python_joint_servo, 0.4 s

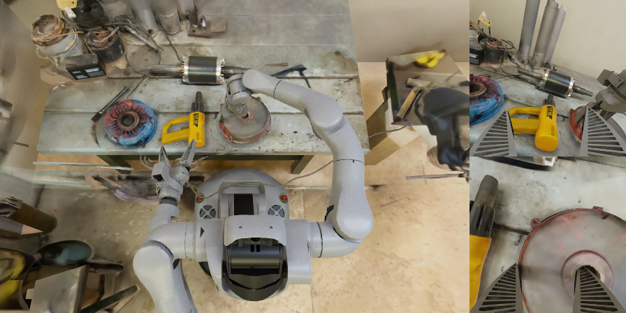R joints 19 -9 -110 -65 158 -40 -54, 545 54 57, 15 8 -99, 23 -97 -5, 92. L joints 141 -18 -9 -167 -17 31 -12, 358 254 211, 94 -2 -35, 11 -94 33, 119. Camera -38 45 1283, 31 0 -95, 0 -100 0
right.servo_j([0.331, -0.151, -1.914, -1.134, 2.750, -0.695, -0.936])
right.gripper.move(0.092)
left.servo_j([2.460, -0.310, -0.163, -2.921, -0.305, 0.536, -0.209])
left.gripper.move(0.119)

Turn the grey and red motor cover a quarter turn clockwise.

right.servo_j([0.347, -0.124, -1.958, -1.108, 2.766, -0.676, -0.899])
right.gripper.move(0.073)
